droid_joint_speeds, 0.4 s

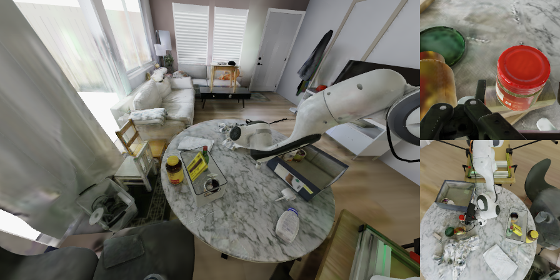R joints -9 44 8 -94 -68 111 -44, 640 -215 80, -7 -81 -59, -99 10 -1, 67. Camera 381 449 609, 60 -50 -63, -61 -79 5

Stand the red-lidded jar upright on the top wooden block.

[0.07, -0.06, 0.03, 0.01, 0.06, -0.10, -0.02, 0.01]
